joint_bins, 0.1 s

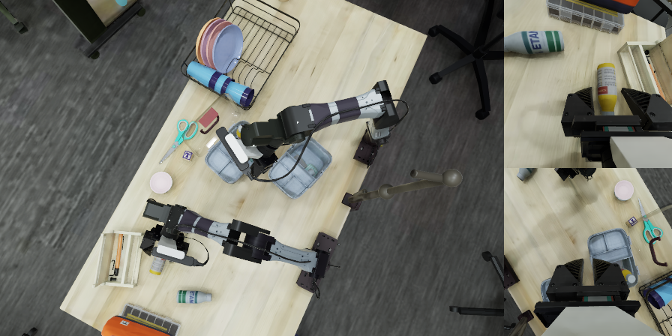R joints 39 108 106 -57 -11 -18, 350 88 212, 28 48 -83, 87 -50 0, 21. L joints 9 142 111 -43 -50 -89, 491 472 29, 5 79 -61, 96 14 26, 68. Camera 239 257 1244, 9 -16 -98, -90 -45 -1

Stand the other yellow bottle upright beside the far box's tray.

128 128 128 128 128 128 55 128 128 128 128 128 128 187
